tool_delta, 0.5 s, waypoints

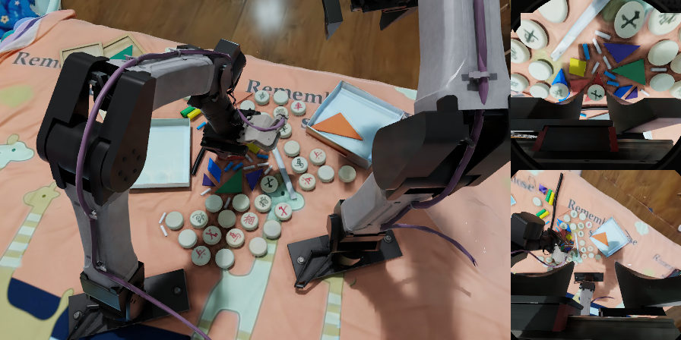R 156 397 449, -9 89 45, 98 -1 22, 87. L -55 691 401, 33 94 -10, -36 3 -93, 48. Camera 716, 0 90 44, 100 0 0

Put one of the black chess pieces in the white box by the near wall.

L498503503499500500495
